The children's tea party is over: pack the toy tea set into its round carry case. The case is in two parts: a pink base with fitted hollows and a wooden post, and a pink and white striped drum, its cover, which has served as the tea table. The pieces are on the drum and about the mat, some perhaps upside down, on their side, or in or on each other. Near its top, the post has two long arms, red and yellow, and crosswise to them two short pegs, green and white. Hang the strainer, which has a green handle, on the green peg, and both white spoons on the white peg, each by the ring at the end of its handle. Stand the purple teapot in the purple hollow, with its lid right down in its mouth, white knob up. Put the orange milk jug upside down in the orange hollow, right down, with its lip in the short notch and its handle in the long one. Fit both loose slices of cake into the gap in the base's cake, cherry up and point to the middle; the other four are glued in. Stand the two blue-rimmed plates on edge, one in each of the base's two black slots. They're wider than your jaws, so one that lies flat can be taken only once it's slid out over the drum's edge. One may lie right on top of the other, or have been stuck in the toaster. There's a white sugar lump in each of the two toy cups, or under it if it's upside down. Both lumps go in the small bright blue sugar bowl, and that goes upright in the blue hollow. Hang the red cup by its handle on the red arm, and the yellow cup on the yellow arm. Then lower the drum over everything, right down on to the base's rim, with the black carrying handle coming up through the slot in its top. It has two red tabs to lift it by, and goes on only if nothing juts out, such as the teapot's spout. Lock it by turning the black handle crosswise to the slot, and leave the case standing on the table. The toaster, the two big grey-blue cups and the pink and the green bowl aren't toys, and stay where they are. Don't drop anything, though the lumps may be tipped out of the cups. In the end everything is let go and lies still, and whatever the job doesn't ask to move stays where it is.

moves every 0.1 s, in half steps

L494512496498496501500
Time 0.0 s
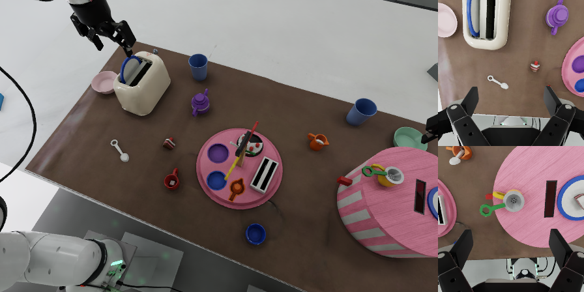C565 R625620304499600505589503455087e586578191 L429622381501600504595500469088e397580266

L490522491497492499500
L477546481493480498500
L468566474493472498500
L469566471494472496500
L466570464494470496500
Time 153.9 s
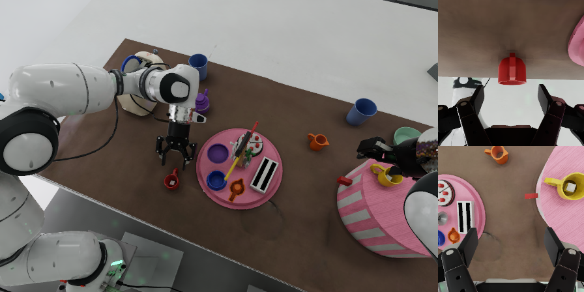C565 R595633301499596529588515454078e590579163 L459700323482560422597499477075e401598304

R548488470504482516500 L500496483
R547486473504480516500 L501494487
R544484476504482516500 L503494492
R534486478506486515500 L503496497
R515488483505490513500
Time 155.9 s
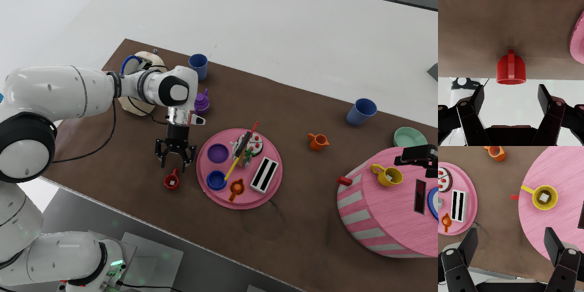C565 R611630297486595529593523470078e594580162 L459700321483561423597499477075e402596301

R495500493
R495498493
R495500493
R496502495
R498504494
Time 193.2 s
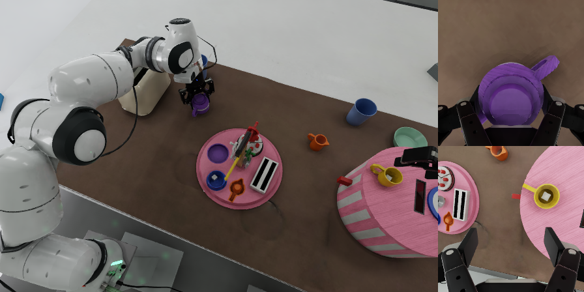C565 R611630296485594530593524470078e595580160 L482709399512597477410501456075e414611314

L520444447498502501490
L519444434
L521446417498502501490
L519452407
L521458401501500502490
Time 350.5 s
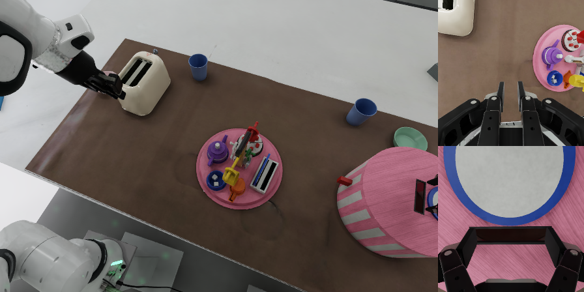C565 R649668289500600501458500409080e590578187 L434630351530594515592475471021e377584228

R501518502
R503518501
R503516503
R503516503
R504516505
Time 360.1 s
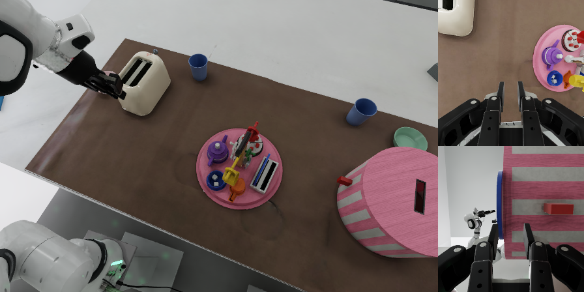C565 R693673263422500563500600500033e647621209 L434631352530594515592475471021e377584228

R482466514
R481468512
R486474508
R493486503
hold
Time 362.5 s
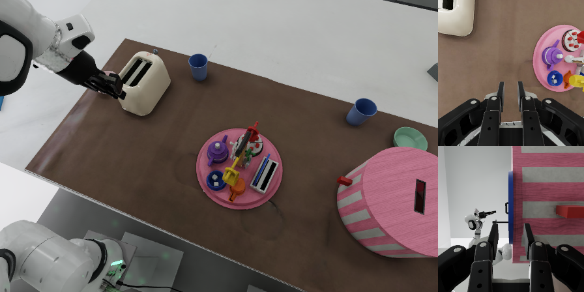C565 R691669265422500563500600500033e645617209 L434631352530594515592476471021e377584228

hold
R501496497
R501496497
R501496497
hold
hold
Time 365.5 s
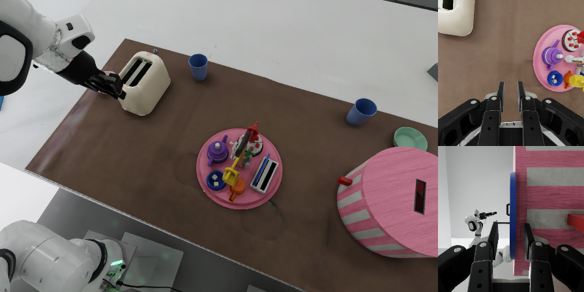C565 R684669270422499563499600501033e640613211 L434631352530594515592476471021e377584228

R504502500
R504502500
R504502500
R504502500
R504502500
R504502500
R504502500
R504502500
R504500500
R504502500
R504502500
R504504499
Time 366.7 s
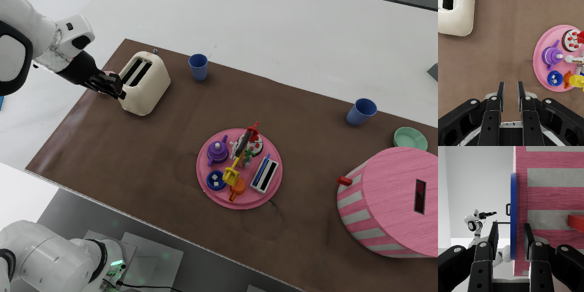C565 R684668270422500563500600501033e640613211 L434631352530594515592476471021e377584228

R504504499
R504502499498500501467
R501502497500500500467
R501498497500500500468
R499498498500500500486
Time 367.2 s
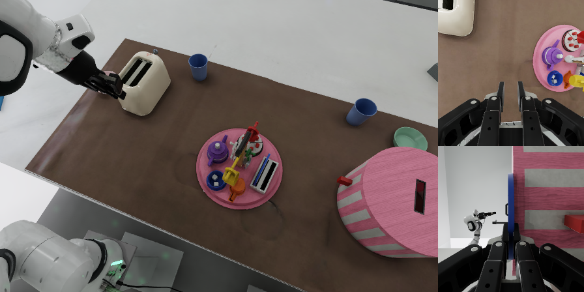C565 R685669270422500563500600500007e640613211 L434631352530594515592476471021e377584228

R499498498500500500493
R500498500500500500493
R498498501500500500493
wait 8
R497478499
R497460499
R471430509491496493493
R445404519482492486493
R413388530472488477493
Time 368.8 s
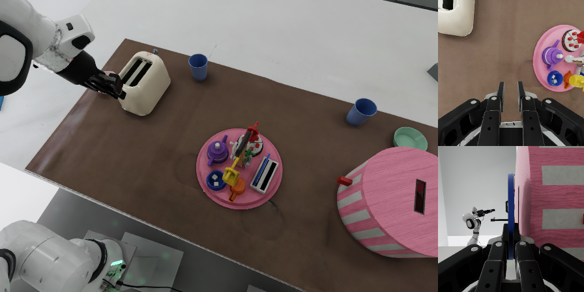C565 R682662271420506559504600496007e636608211 L434631352530594515592476471021e377584228

R391384541465488471493
R385402541468492474493
R387424534472496479493
R394448527476498482493
R399472523479498485493
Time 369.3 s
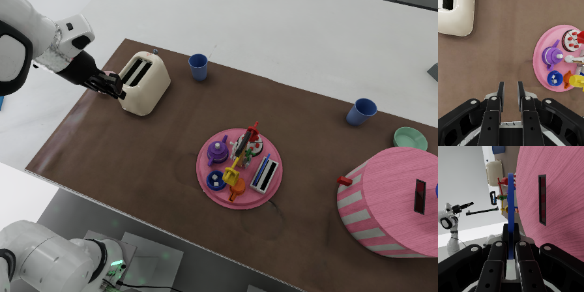C565 R664645280418533547525594478007e617591207 L434631352530594515592476471021e377584228

R399486523480498487493
R397492523480498487493
R420496514486500491493
R418496515486500491493
R414498517486500491493
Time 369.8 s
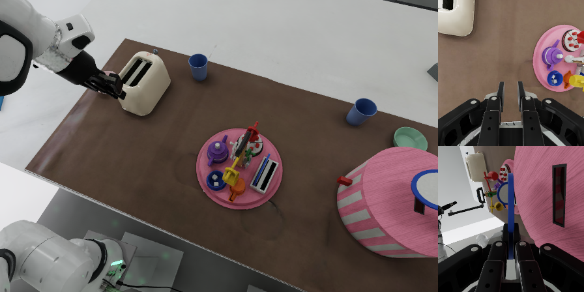C565 R650643285421546539536588468007e606584201 L434631352530594515592476471021e377584228

R403502521482498488493
R416500516486498491493
R412498517486498491493
R412500516485498489493
R404502518482496486493
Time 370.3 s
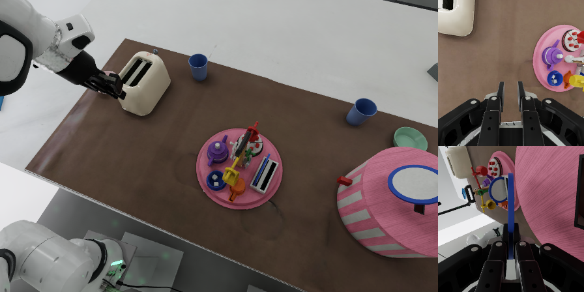C565 R636643291424557530545580461007e600581196 L434631352530594515592476471021e377584228

R419502513486498491493
R415500514485498489493
R415504514484498487493
R408504517482498486493
R421504512485498489493
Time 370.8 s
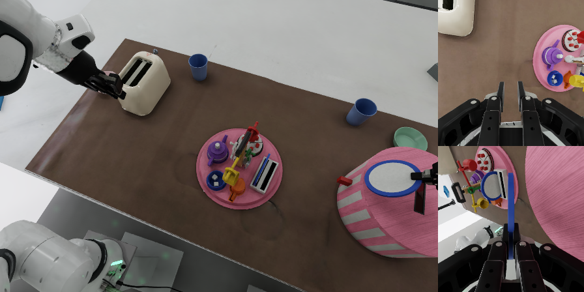C565 R621643296429567520554571455007e595580193 L434631352530594515592476471021e377584228

R419504513485498489493
R420506514484498487493
R412506517482496486493
R428504513485498489493
R427502516484496487493
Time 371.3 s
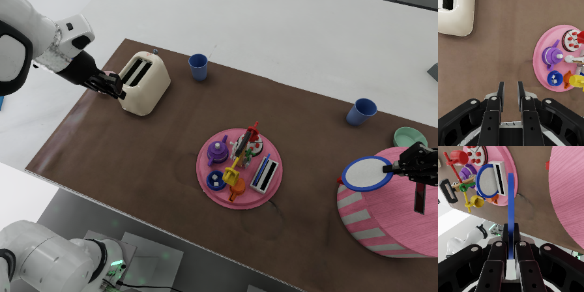C565 R606644301434574509562561451007e592579193 L434631352530594515592476471021e377584228

R427500518483496485493
R422498524480496482493
R436498523485498484493
R435500526483498485493
R434504530483496483493
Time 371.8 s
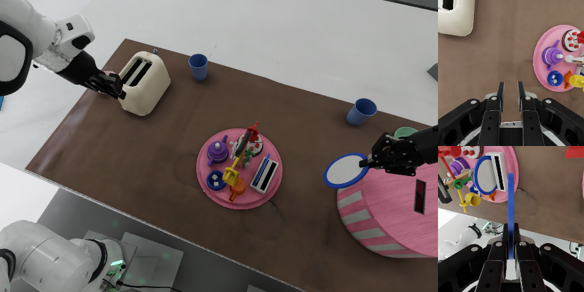C565 R592643304441581499569550448007e589579195 L434631352530594515592476471021e377584228

R426508536480494482493
R440508532482496486493
R439512535479494485493
R436512534476494484493
R429512537476494482493
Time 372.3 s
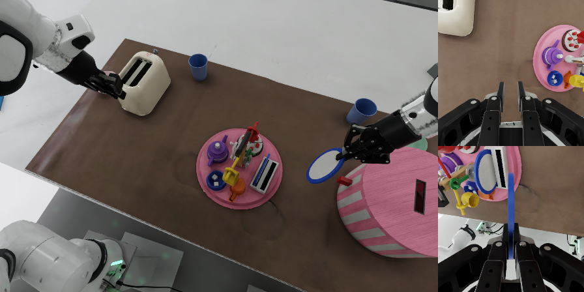C565 R578644309450586488576538447007e586581202 L434631352530594515592476471021e377584228

R442510532480494487493
R440518532479494485493
R440524532476494484493
R431528533473492481493
R447524529478494483493
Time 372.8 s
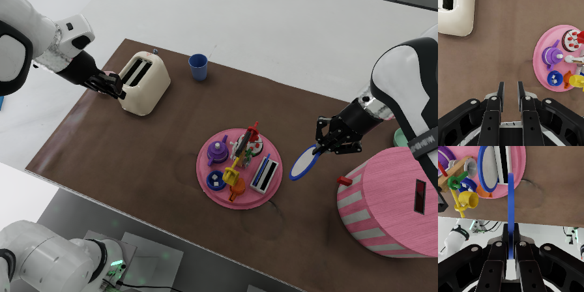C565 R565646314459588476582524447007e583585213 L434631352530594515592476471021e377584228

R446532532478494483493
R444540533477492481493
R436546534474492478493
R448538531479494480493
R452552532480494482493
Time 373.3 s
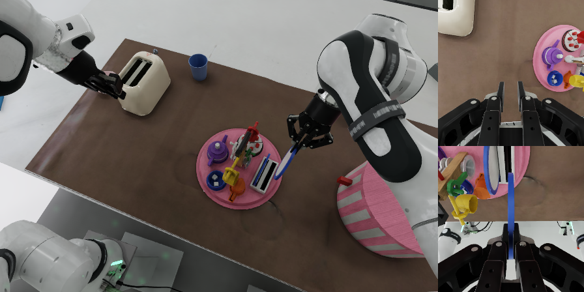C565 R553653319469588463586509450007e578594227 L434631352530594515592476471021e377584228

R460564529483494483493
R468560523484496487493
R481564516487498490493
R493560509493500492493
R501554504496500495493
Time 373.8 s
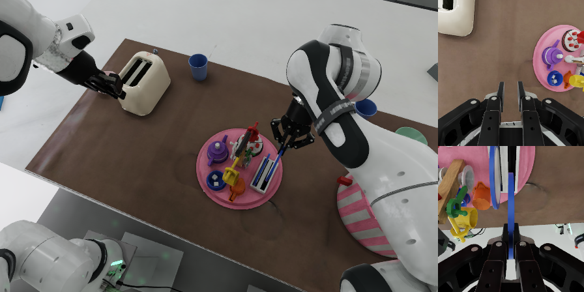C565 R548664322475587457588501452007e575602236 L434631352530594515592476471021e377584228

R501546502
R501542497
R500540494
R499538492
R499536492
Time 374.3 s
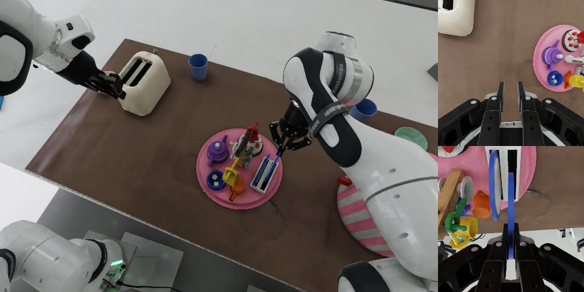C565 R548669323475587457587500451007e575602237 L434631352530594515592476471021e377584228

R501536491
R501534491
R501532491
R501526491
R501522491
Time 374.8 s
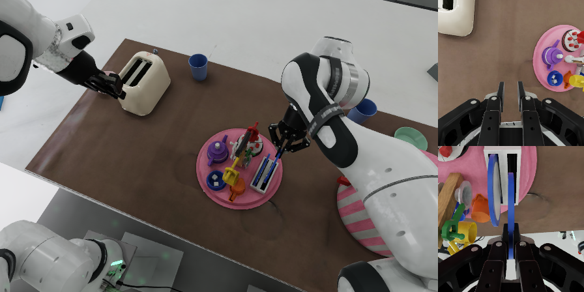C565 R548672323475587457587500450007e575602237 L434631352530594515592476471021e377584228

R501518491
R501516491
R499516492
R499516492
R499514492
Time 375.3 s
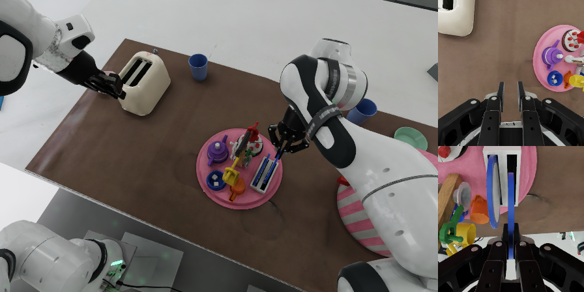C565 R548674323476587456587500451007e575602237 L434631352530594515592476471021e377584228

R500508494
R502502495
R503498497
R503494497
R501494497
R501494497
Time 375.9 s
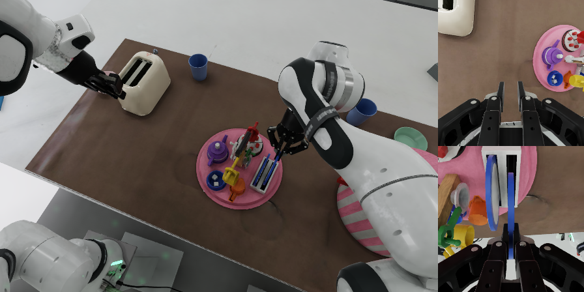C565 R548675322476587456588499452007e574602236 L434631352530594515592476471021e377584228

R501496497
hold
hold
hold
hold
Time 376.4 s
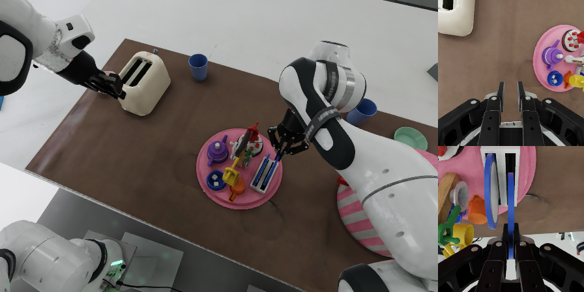C565 R548674322476587456587499451007e574602236 L434631352530594515592476471021e377584228

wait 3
R501504502
R501508502
R500510500
R500514500
R500510500
R500506500
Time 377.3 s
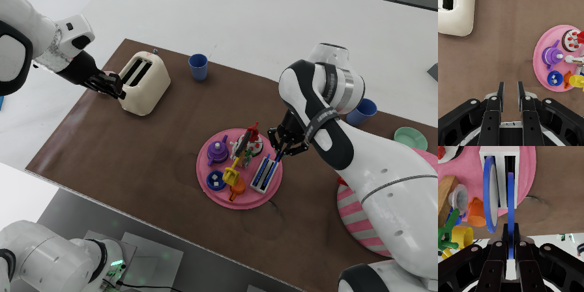C565 R549676322476587456587499451007e574602236 L434631352530594515592476471021e377584228

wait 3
R498502501
R498504501
R500510500
R500514500
R500516500
R500518500
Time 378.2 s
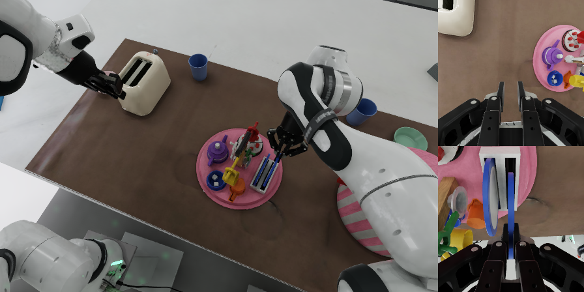C565 R548678322476587456587500451007e574602236 L434631352530594515592476471021e377584228

R501518502
R501520502
R501520502
R501522502
R501522502
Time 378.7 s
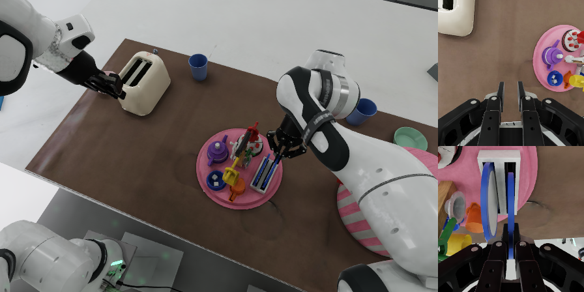C565 R548681322476587456587500451007e574602236 L434631352530594515592476471021e377584228

R501522502
R499522503
R500522504
R500522504
R500524504
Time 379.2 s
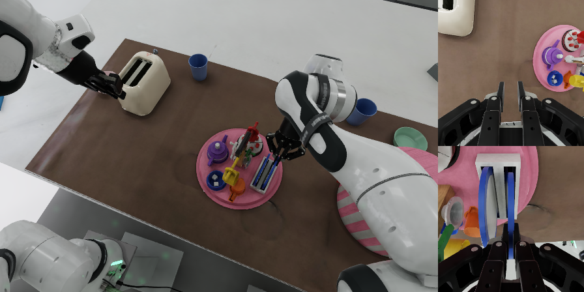C565 R548684321476587457587500451007e574602236 L434631352530594515592476471021e377584228

R500522504
R500520504
R500514506
R500510506
R500508506
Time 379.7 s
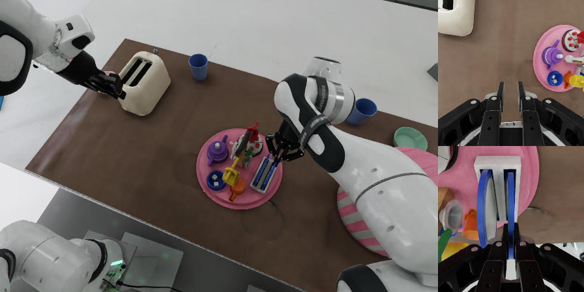C565 R548685321476587457587500451007e574602236 L434631352530594515592476471021e377584228

R500508506
R500508506
R500508506
R500508506
R500504506
R500500506
R500500504
R500500504
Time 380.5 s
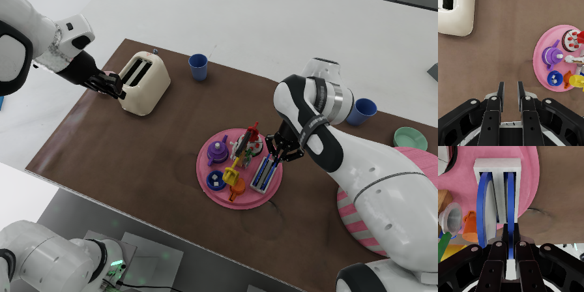C565 R548686321476587456587500451007e574602236 L434631352530594515592476471021e377584228

R500500504497500499514
R500500504497500499514
R501500502497500499514
hold
R500494496
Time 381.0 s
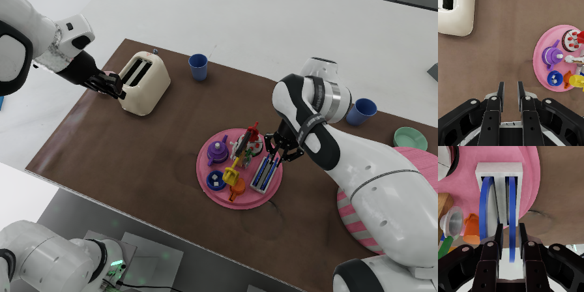C565 R548687322477587456588499452021e574604238 L434631352530594515592476471021e377584228

R500492496
R500492496
R501496497
R501498497
hold
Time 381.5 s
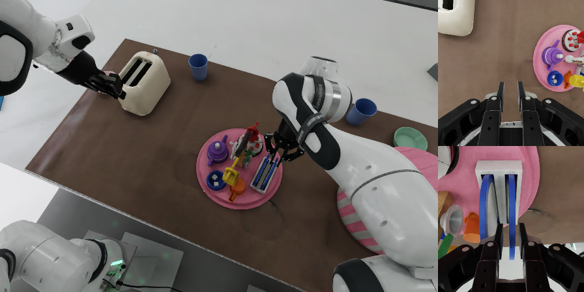C565 R548687322477586455588499452021e574604238 L434631352530594515592476471021e377584228

hold
R503490501 L516500496497496499500
R505480507 L531500492495492498500
R508466514 L561500487490486497500
R511454523 L583502482486482497500
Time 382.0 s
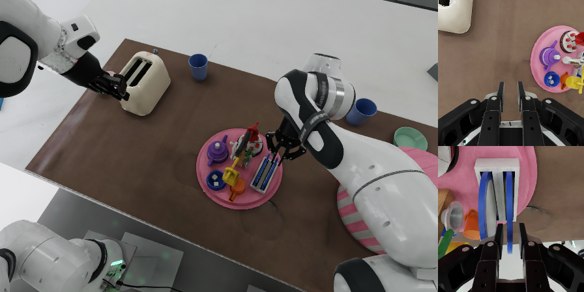C565 R549683323477586455587498451021e574604238 L438631350529594514594475475021e377584229

R512450530 L598502481483480496500
R515452533 L601498484483480496500
R517456532501502502500 L603496488483478496500
R519460531 L603494488481478497500
R513472527 L581492492486482497500
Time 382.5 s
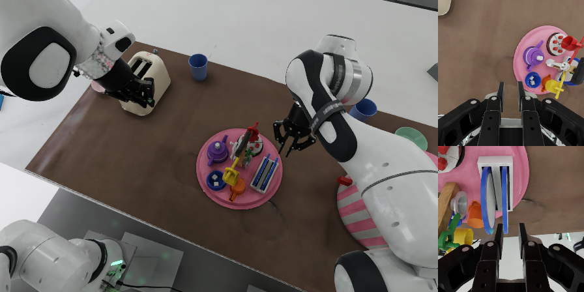C565 R554673326476586456587498451021e576606240 L455632345529595510595472490021e382582232

R523472515501508504500 L581492492483484496500
R536470503500514504500 L585492488483482494500
R548464490498518507500 L595494484481480495500
R540466486499516509500 L578494486483484496500
R541460478500520511500 L583496487484484498500
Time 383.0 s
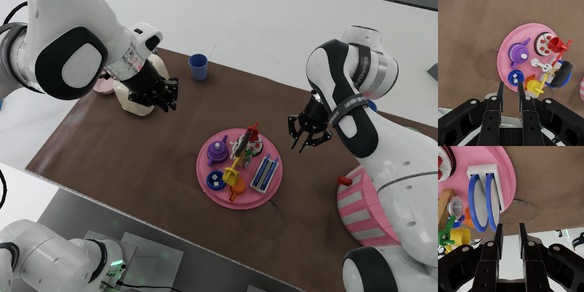C565 R563668327474587457583498444021e580606240 L470632342530595506595470503021e386581237

R543460466499522513500 L587498485481482497500
R549458455497526514500 L597498483479480495500
R535466458499522513500 L581498487483484496500
R538472455499522513529 L582502489483484496529
R542478453500524515529 L585504488481482497529
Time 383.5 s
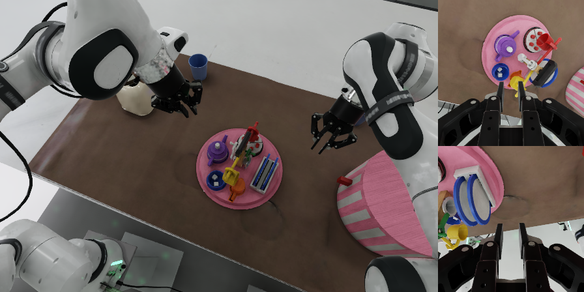C565 R576661323466585460576499434029e585600235 L484634339531595501594470516029e391580243

R550480452500526515528 L597506485481480495528
R536486460500522515514 L582504489485484495515
R540490460501522514500 L587508492485484495500
R543494462503522514500 L589510491483482494500
R553498460503524514500 L599512489483480494500
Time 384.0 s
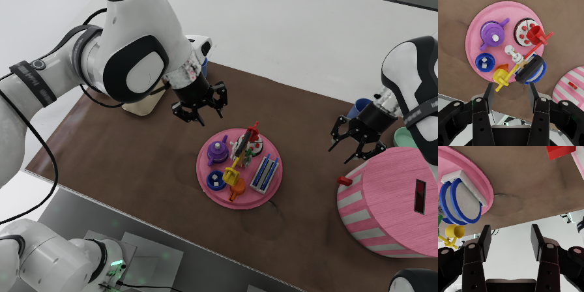C565 R589659316459583463566500425050e590595229 L498636335532595496591471529050e396579249

R539498468505522513500 L583510493484484493500
R541500467505522513500 L587512492484482493500
R544500465506522515500 L589512491483482494500
R554500462506524515500 L598514487481480495500
R540500469508520514500 L584510490483484494500
